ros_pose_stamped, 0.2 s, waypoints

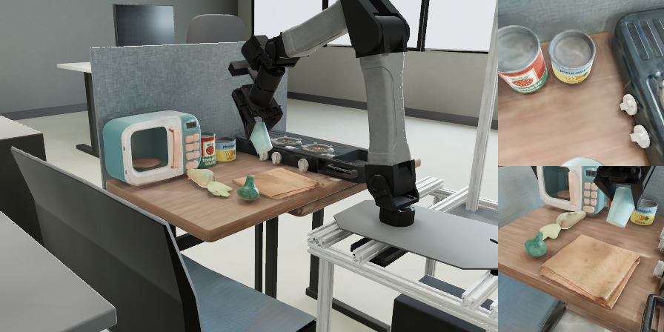R 436 -67 105, 62 -20 -76, -23 -97 7, 46. Camera -388 761 379, 69 -67 -29, -70 -72 0
pose: {position: {x: 0.4361, y: -0.0670, z: 0.1049}, orientation: {x: 0.933, y: -0.099, z: 0.338, w: 0.072}}
gripper: {position: 0.0462}

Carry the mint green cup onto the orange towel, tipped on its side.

pose: {position: {x: 0.3946, y: -0.0505, z: 0.0804}, orientation: {x: 0.978, y: -0.080, z: 0.190, w: 0.042}}
gripper: {position: 0.0007}
